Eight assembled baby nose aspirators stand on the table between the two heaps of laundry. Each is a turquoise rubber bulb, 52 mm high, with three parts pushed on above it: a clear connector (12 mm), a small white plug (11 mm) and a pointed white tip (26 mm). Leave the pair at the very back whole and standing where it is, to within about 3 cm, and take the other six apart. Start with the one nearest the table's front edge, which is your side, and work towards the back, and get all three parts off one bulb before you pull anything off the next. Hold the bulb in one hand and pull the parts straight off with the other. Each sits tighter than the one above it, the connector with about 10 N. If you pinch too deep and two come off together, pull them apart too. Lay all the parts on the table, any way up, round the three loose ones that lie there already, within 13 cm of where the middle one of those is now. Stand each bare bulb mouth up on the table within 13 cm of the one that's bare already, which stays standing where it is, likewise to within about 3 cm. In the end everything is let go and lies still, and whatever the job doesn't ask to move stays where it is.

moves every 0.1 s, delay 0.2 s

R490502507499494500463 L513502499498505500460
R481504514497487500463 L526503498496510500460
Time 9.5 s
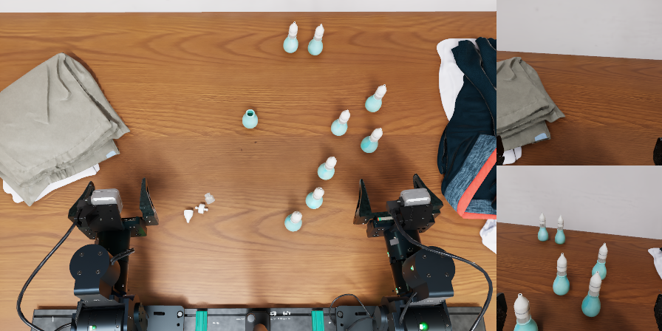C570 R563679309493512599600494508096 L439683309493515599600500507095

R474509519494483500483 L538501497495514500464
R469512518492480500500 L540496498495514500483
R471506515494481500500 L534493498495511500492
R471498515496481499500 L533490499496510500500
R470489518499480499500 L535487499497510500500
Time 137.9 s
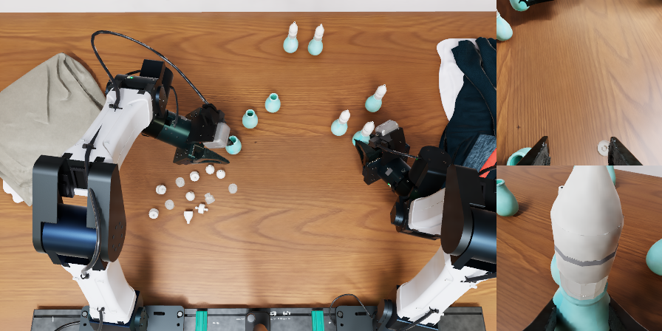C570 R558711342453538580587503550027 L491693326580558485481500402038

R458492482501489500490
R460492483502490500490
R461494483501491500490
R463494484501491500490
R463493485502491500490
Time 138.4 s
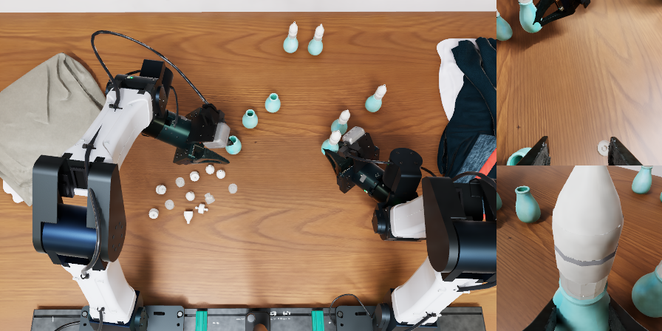C570 R540711336440538570577503564027 L491693326580558485481500402038

R463493485502492500490
R463494484502492500490
R463495485501492500490 L504500499
R464495486501492500490 L509500498
R464495488501492500490 L513500496
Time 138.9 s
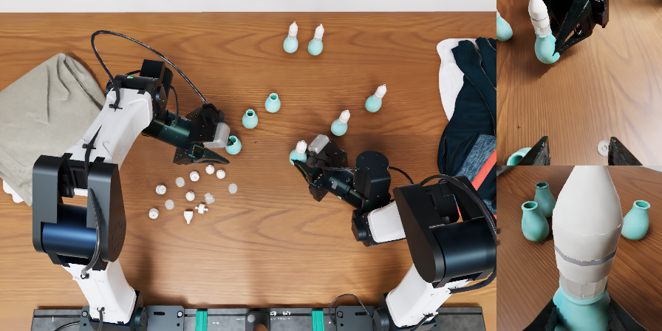C570 R522710330430538560566502576027 L491693326580558485482500402038

R467495491502493500490 L518501492
R471495495502495501490 L521503488497501500500
R477497496501496500490 L521505487495501500500
R483497498500497500490 L517506488494501500500
R486496500 L516506488495500500500
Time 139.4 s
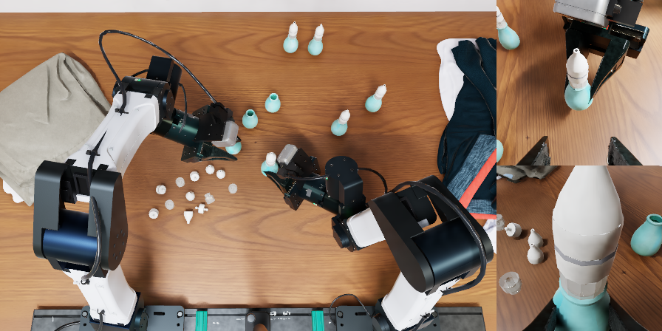C570 R508710324423538551556502583027 L497691326581558488482504402038

R489497500501498501490 L515506489495500500500
R491497500 L514505488495500500500
R492498501501499500490 L513505489496501500500
R493495501 L511505489496501500500
R496496502 L511506489496501500500
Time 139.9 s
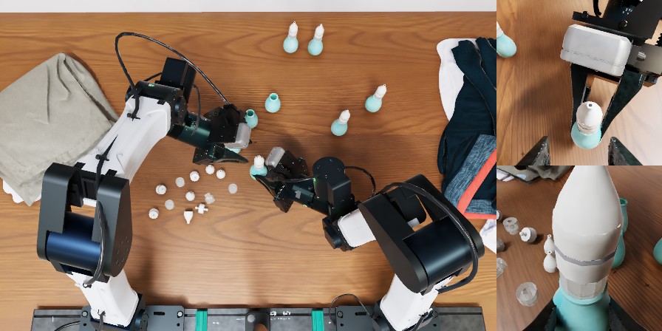C570 R503710323421538548553502585027 L501691325581557487482503402038

R499497502 L511506490496501500500
R500497503 L511506489496501500500
R499497503 L508505490496501501500
R499497503 L506505490496501501500
R499497502 L504505491
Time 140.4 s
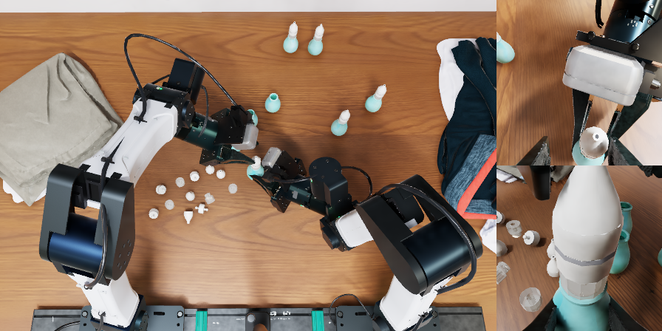C570 R502710323421538548552501585027 L504692325581557487482502402038

R500498502 L504505492
L503505492
L504505492
L503505493
L501504495
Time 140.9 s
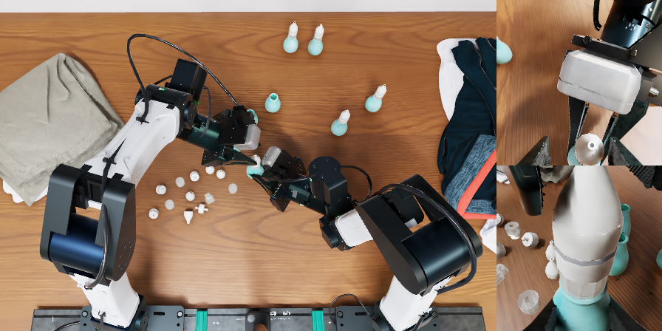C570 R502709323421538548552501585027 L505692324581557486482501402038

L500503497
hold
hold
hold
hold
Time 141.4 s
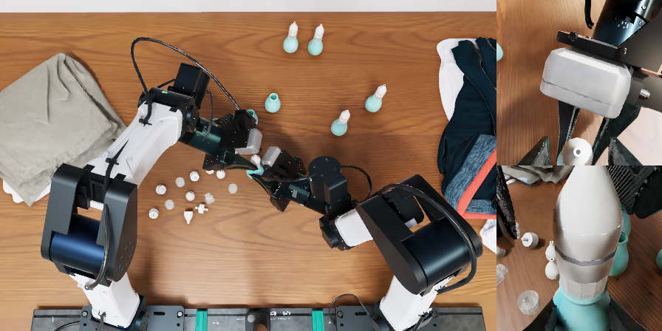C570 R502709323421538548552501585027 L505693322580557484482499402038

L500500501501500500471
L500500502501500500471
L500500501501500500487
L500500501500500500492
L500495501500500500492
